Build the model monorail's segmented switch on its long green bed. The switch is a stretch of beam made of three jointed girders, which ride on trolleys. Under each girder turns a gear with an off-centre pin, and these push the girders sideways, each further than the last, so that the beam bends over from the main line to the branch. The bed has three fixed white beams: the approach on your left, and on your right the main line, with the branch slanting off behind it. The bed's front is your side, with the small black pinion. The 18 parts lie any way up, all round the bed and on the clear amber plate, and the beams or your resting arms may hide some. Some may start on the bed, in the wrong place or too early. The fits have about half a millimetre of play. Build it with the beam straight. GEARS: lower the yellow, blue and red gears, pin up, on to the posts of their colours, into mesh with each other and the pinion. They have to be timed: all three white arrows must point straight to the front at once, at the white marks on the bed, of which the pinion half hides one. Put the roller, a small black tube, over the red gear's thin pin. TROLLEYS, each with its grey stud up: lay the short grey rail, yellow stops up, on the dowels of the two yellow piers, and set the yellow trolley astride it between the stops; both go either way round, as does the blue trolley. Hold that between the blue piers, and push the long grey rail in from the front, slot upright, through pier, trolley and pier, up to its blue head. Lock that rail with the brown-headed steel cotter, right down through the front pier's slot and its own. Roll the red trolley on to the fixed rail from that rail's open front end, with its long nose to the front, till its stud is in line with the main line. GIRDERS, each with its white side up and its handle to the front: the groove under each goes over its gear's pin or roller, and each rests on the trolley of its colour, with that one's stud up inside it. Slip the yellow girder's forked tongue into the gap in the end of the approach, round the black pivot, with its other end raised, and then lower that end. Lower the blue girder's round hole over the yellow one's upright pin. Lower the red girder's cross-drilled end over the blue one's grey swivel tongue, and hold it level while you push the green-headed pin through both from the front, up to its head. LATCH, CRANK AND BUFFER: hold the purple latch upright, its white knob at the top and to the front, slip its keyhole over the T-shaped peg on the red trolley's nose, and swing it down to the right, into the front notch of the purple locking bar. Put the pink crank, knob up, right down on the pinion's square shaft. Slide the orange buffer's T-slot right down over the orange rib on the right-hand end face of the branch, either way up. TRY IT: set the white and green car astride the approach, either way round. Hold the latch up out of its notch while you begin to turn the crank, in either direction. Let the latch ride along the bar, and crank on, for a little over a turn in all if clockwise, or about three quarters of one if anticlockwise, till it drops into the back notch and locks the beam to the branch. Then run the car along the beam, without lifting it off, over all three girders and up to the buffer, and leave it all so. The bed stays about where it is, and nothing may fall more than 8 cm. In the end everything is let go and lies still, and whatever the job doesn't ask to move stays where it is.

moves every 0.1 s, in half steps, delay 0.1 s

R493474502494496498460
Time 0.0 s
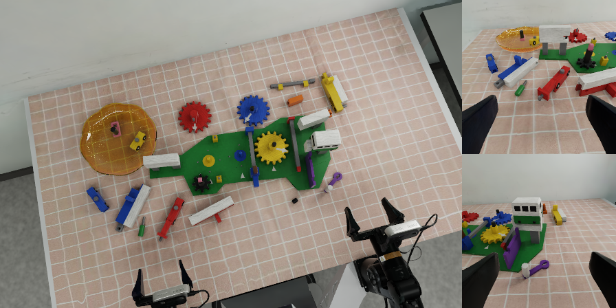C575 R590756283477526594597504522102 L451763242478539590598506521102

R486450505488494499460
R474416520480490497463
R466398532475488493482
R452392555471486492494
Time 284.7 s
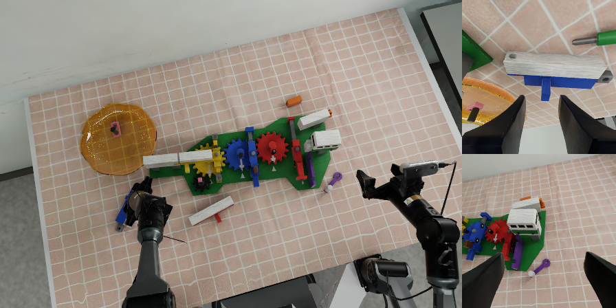C575 R590732301479569570598513517089 L424775291456587522460503408037

L493510494495502503500
L495508495495502503500
L495508495495502503500
L495508495495500503500
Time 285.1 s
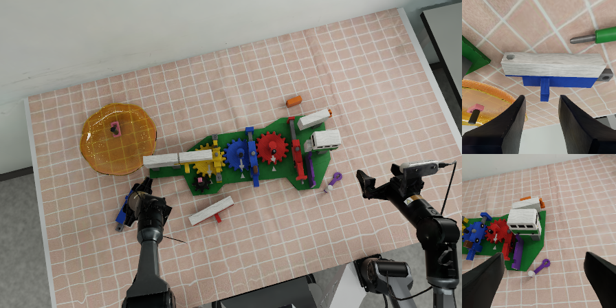C575 R590732301479569570598513517089 L424775291456587522460503409037

L495506495
L497504495
hold
hold
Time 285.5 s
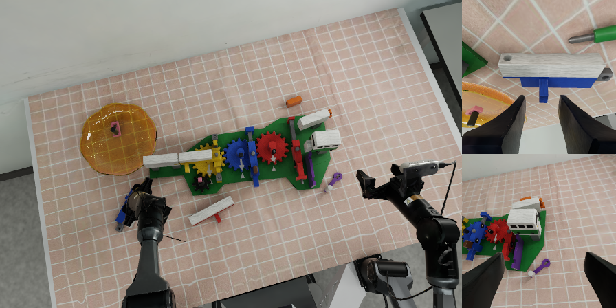C575 R590732301479569570598513517089 L423776291455587521459501409037

hold
L491514504
L482526505498500499500
L477534508
L478534513
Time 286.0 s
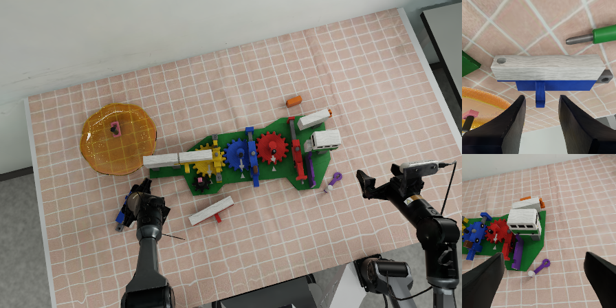C575 R590732301479569570598513517089 L421780291455587519459499409037

L484526512
L489520511
L491512510
L494508509
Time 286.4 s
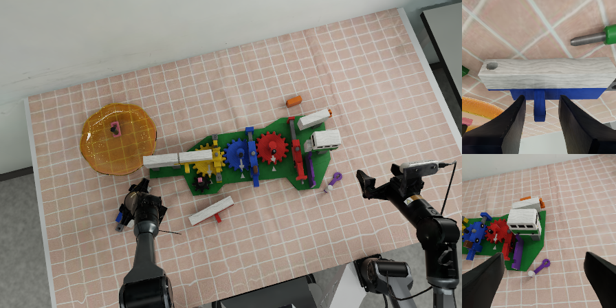C575 R590732301479569570598513517089 L419784292455587519459498409037

L497504505
L498500506
L498498506
L499498504
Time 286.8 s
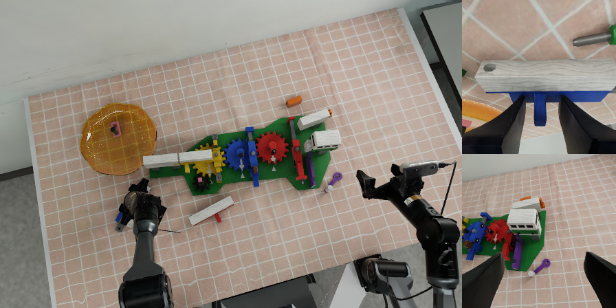C575 R590732301479569570598513517089 L418785292455587519459499409037

L499498504
L499498504
L499498502500500500463
L501498502500500500463
L499498502500500500478
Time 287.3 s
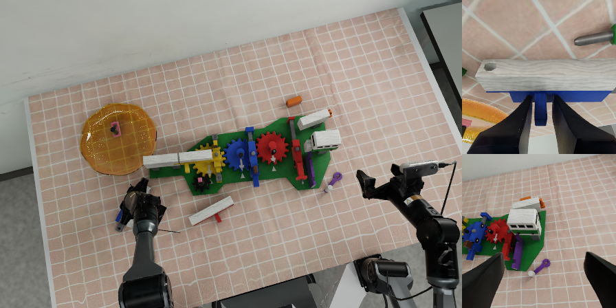C575 R590732301479569570598513517089 L418785292455587520459499409012

L501498502500500500489
L501498502500500500489
L501498502500500500489
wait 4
L500472500
L501446498
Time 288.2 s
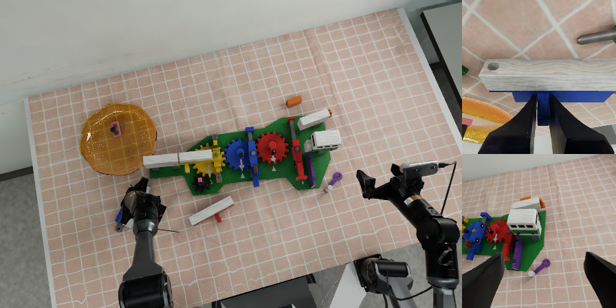C575 R590732301479569570598513517089 L418785293455587520459500409012

L521412506508496494490
L543386516515492490490
L573374520526488480490
L600370523532486473490
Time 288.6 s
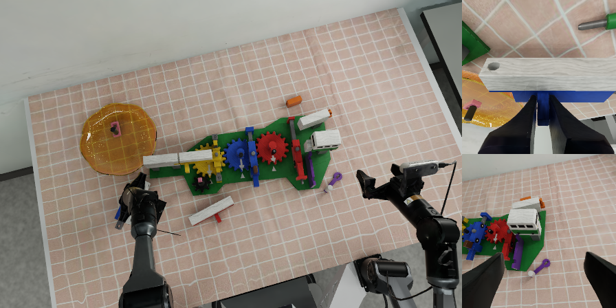C575 R590732301479569570598513517089 L423769295459588524464508407012

L612372516534486466490
L618374509533488461490
L622380502532492459490
L627386497530494456490
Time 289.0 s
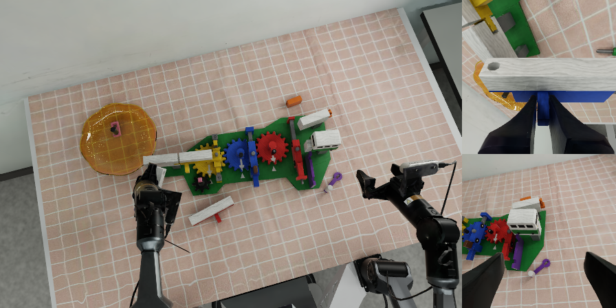C575 R590732301479569570598513517090 L441750298474589537474530408012

L637430521530498450490
L648472544528502443490
L656494561530500436490
L659498570531496432490
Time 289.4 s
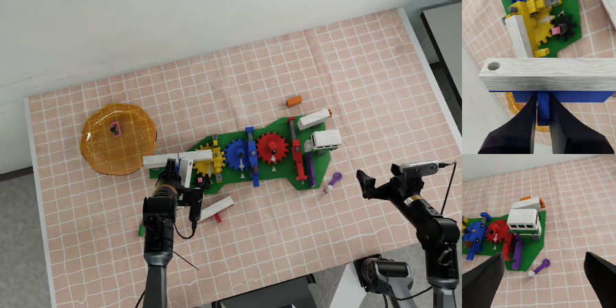C575 R590732301479569570598513517090 L460742301496587548484547413012

L655496569528488427490
L650492565527482424490
L630486562523472423490
L615482558518464424490
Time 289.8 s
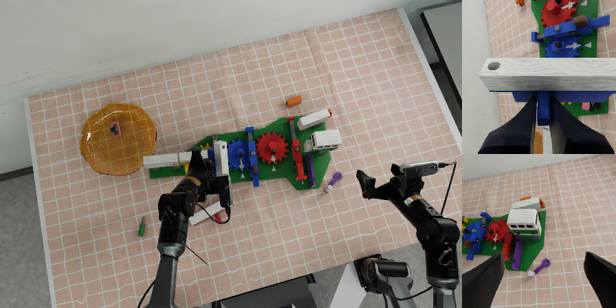C575 R590732301479569570598513517090 L485743312525575561510561421012

L589486555514456427490
L571490550509450430490
L515482560521444454490
L467472568534440480490
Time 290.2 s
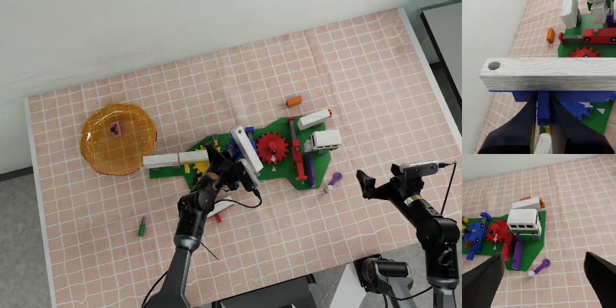C575 R590732301479569570598513517090 L501743322534557575554554435012

L440472560535438493490
L437478547533440494490
L474524512504448476490
L509566484482454458490
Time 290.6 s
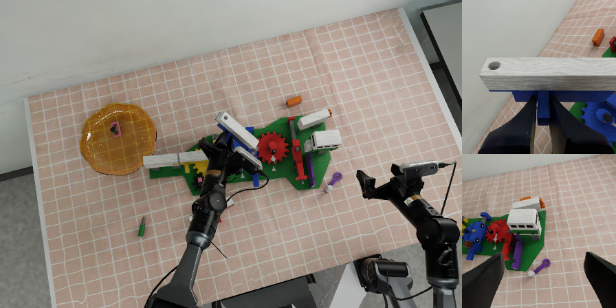C575 R590732301479569570598513517090 L493742330509543590573559465012

L526590464473456445490
L529596456472454443490
L517574461486450446490
L506552469499448450490
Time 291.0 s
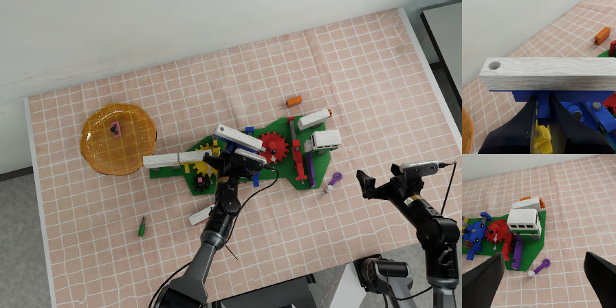C575 R590732301479569570598513517090 L498758324502555584594529479012

L502528476510450455490
L503514480515456461490
L504514485516468471490
L503518488514478479490
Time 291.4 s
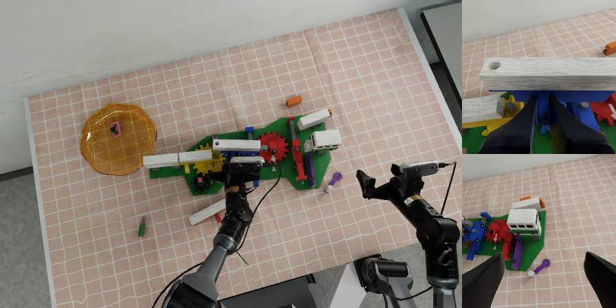C575 R590732301479569570598513517090 L499764320493553585600508503012

L502526494511488491490
L501530498507494496490
L498516499506498500490
hold
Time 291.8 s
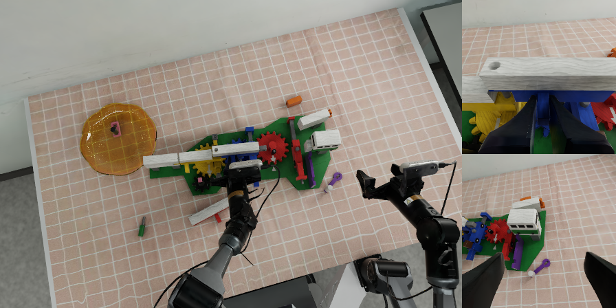C575 R590732301479569570598513517090 L500771319491551585599501510012

L498490499
L498486499506500502490
L498488499
L498488499
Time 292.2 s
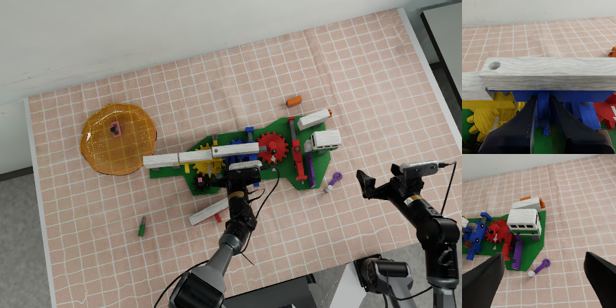C575 R590732301479569570598513517090 L500771319491550586599501510012

L500490500
L502492501
L502492501
L500494500
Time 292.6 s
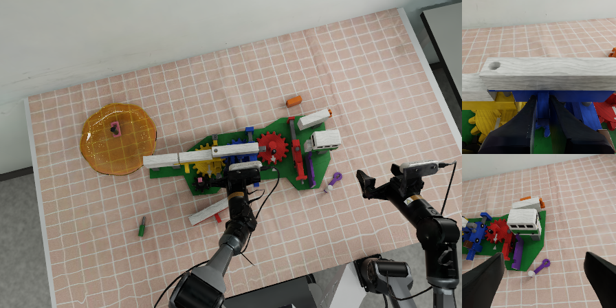C575 R590732301479569570598513517090 L500770319490549586599502510012

L500494500
hold
hold
hold
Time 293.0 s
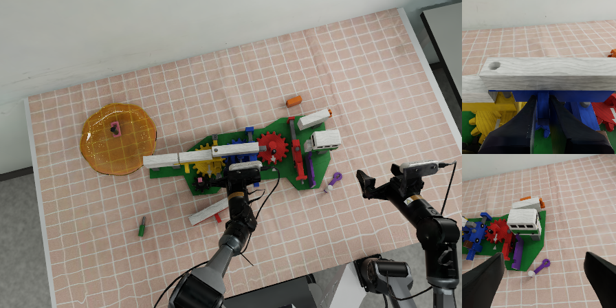C575 R590732301479569570598513517090 L500769319491549587599501510012

hold
L500504500
L498506499
L498508499
L498510499
L500512500
L498514501
L498516501
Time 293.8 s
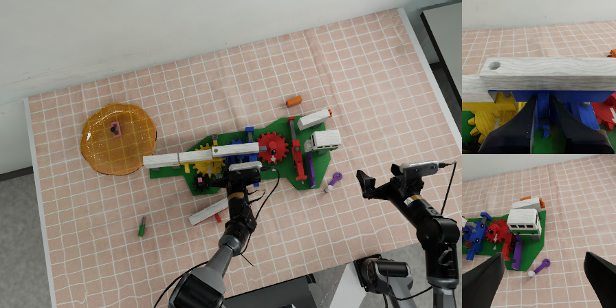C575 R590732301479569570598513517090 L500769319491548587600501510012

L498520499
L498522499
L498522499
L498520499
